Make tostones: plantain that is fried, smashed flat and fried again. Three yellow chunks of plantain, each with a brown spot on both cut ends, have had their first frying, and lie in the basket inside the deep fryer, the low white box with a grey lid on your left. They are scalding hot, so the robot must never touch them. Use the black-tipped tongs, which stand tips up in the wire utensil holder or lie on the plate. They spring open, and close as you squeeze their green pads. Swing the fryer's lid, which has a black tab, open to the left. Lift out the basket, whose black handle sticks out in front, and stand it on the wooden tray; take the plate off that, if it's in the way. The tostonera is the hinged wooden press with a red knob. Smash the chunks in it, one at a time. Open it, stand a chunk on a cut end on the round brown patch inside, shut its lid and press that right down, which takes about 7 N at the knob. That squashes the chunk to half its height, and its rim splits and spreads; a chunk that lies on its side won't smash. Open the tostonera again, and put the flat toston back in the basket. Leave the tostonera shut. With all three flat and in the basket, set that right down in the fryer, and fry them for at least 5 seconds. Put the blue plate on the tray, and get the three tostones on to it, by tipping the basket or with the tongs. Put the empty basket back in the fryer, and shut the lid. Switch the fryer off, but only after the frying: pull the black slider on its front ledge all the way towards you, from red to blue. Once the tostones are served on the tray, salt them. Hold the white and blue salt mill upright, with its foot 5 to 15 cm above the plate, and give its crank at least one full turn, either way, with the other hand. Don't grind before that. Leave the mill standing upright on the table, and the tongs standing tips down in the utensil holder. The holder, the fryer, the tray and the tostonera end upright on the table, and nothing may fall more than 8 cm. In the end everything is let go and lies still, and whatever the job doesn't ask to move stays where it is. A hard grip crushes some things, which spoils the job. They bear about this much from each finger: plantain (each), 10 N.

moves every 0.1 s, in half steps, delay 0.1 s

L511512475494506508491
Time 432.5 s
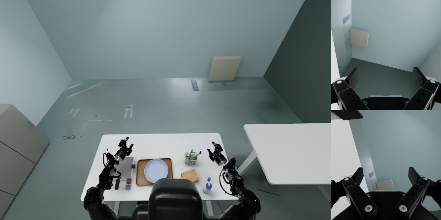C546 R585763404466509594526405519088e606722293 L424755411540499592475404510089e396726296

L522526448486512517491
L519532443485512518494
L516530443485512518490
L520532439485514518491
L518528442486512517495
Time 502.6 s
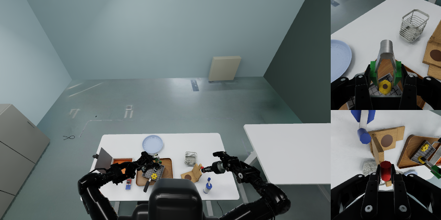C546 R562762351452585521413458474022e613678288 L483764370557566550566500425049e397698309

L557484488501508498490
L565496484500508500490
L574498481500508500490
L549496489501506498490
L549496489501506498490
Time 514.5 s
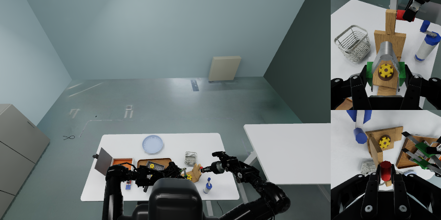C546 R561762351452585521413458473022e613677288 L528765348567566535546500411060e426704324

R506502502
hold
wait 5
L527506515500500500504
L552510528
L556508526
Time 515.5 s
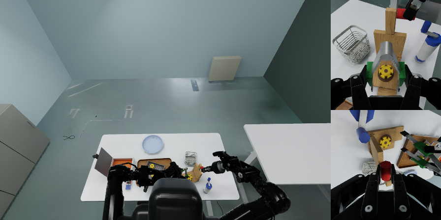C546 R561762352452585521413458474022e613677288 L531767349567566535547500412060e429705324

L551508520
L543512517
L537512515
L525510511
L515516504
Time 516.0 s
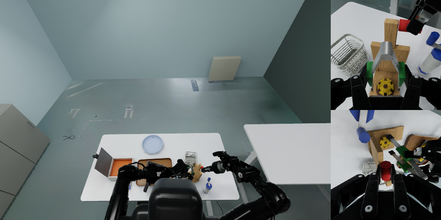C546 R561762352452585521413458474022e613677288 L542770354567565535547500412059e440707325

L506518502
L502518501
L502516501
L502516501
L502516501
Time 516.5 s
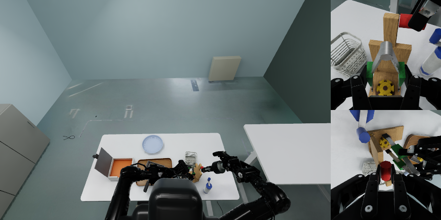C546 R562762352452585521413458474022e613677288 L544774355567566535546500411059e442709325

L502514501
L502508501500500500490
hold
L499500502500500500486
L499500502500500500488
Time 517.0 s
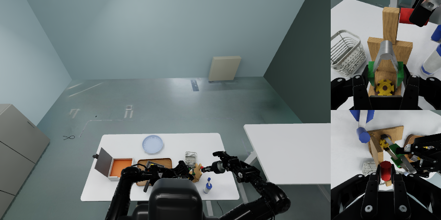C546 R562762352452585521413458474022e613677288 L544776355567566535546500411054e443710324

L499500502500500500490
L499500502500500500490
L499500502500500500490
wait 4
L495460503
L489420504
L469428516503496497490
L442468522503492500490
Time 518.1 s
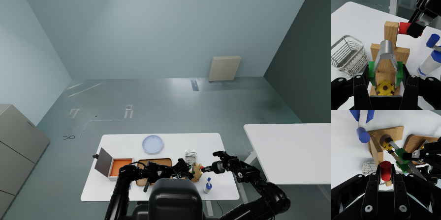C546 R562762352452585521413458474022e613677288 L542767355567566535547500411053e440706325

L436490520500492500490
L438494518500492500490
L432498522500492500490
L427500522500492500490
L454500514
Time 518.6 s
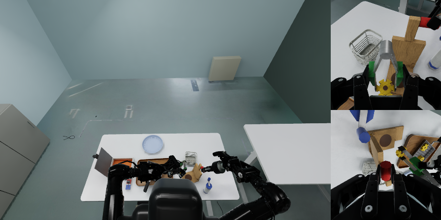C546 R562762352452585521413458474022e613677288 L526764360564565540552500415053e427703324

L454500514500494500490
L443498515500494500490
L428500521500492500490
L457500514
L456502512500494500490
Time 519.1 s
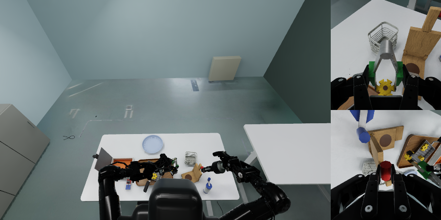C546 R562762352452585521413458474022e613677288 L512764364562565543557501418053e416701321

L443498515498494499490
L427500522500490500490
L454500514500494500490
L457500511500496500490
L443498515500494500490
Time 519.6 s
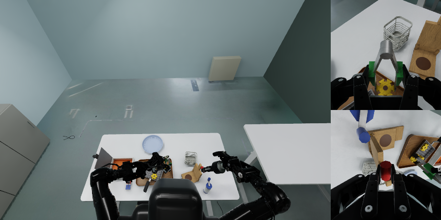C546 R562762352452585521413458474022e613677288 L500764368560565546561500421053e407699317

L427500522500490500490
L456500512500494500490
L457510511500494500490
L451516511498494499490
L445518516499494502490
